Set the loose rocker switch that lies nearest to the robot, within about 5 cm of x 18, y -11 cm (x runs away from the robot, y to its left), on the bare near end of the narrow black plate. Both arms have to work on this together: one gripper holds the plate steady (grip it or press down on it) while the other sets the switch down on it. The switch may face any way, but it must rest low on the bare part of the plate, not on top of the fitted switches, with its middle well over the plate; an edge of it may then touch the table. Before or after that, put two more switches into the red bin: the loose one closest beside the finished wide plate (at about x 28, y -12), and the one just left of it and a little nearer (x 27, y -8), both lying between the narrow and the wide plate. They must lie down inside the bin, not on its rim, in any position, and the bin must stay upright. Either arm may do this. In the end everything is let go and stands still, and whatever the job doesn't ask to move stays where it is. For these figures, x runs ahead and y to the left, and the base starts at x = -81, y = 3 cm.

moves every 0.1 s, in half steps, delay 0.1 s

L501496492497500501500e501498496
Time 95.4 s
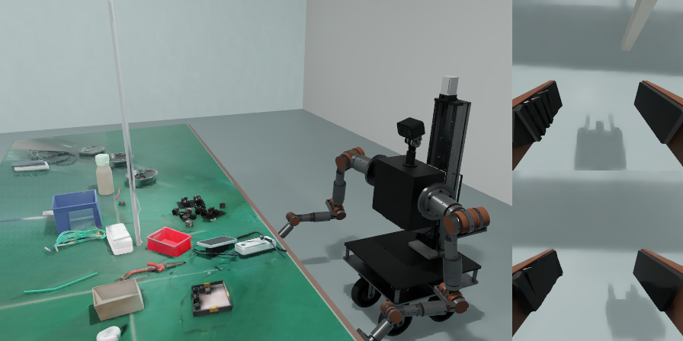C520 R500840826431568475464498593072e622793876 L586841612432568474462498593072e711792653 E500517

R503502493 L507488462492500503500e507498483
R503502493 L510476431485500505500e513494468
R501502496 L513460398476500506500e517490451
R501502496 L515442372467502506500e521486437
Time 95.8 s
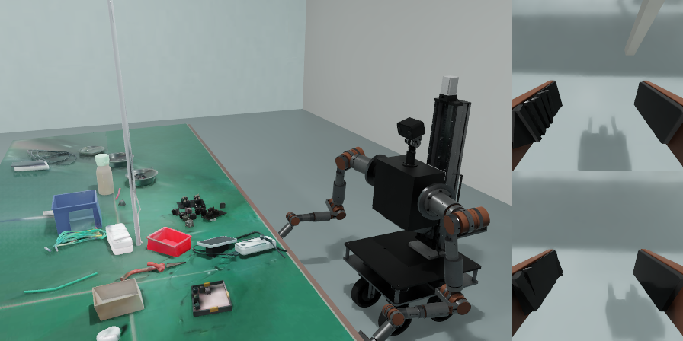C520 R500840826431568475464498593072e622793876 L586837601429563468464506593072e713791648 E500517

R501502496 L516420351458504509500e528480425
L519394335451508510500e532472414
L521368330444510510500e532462405
L518336331440512510500e533452397
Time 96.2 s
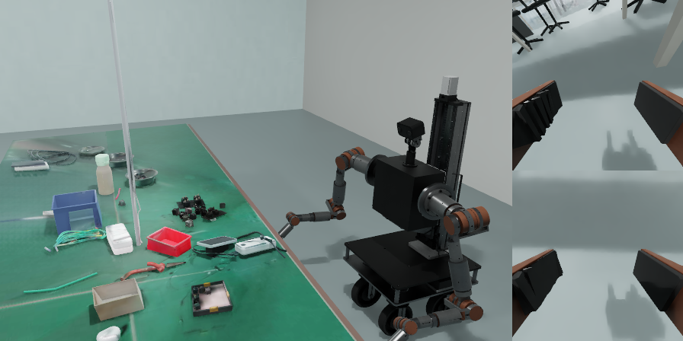C520 R500840826431568475464498593072e622793876 L589816568423543454468536587072e718785631 E500517

L514306342432518509500e531438390
L508276361425522509500e530426387
L503252391422524507500e526412386
L495234427417530508500e521398388
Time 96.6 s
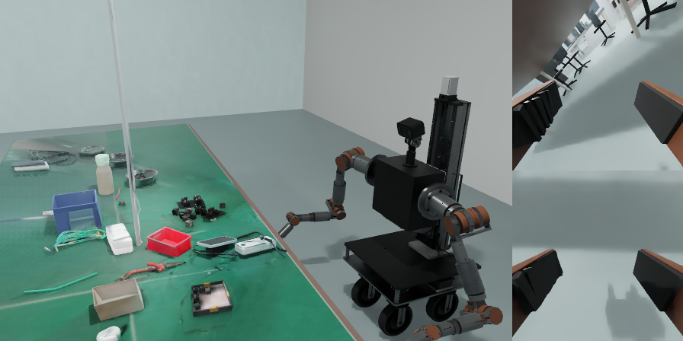C520 R500840826431568475464498593072e622793876 L590763538411507455478580555072e724768606 E500517

L488224470414534504500e515386392
L483222515411536501500e509374398
L477228562408540500500e499362407
L475248604408544500500e490354418
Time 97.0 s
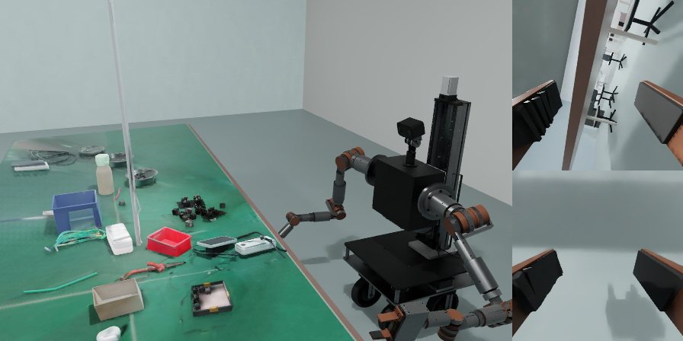C520 R500840825431568475464498593072e622793876 L587714541403486481485599506072e725745588 E500517

L476274641406546497500e480348432
L478304674406548492500e468342444
L486338697406550492500e461340458
L496374709407552491500e452340474
